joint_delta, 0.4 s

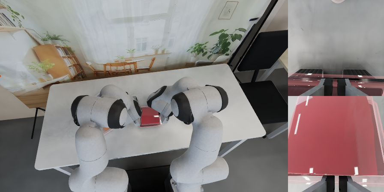R joints -3 22 13 -143 45 162 -78, 446 -131 54, 0 31 -95, 100 0 0, 5. L joints -8 25 -16 -138 -42 165 -27, 448 21 54, 0 -30 -95, 100 0 0, 6. Camera -131 20 1182, 55 -4 -83, -10 -99 -2

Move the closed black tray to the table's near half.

R486494495498496491487502 L516490501492500491515501
